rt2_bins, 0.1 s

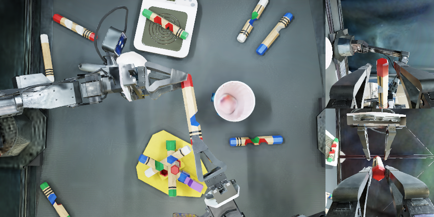R -16 -36 282, 87 49 -6, 6 1 100, 19. L 103 -9 275, 15 -99 0, 7 1 100, 35. Camera 7 -5 863, 7 6 -100, 0 -100 -6

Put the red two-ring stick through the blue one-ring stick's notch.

0 128 128 128 128 128 128 255 127 136 127 128 128 128 111
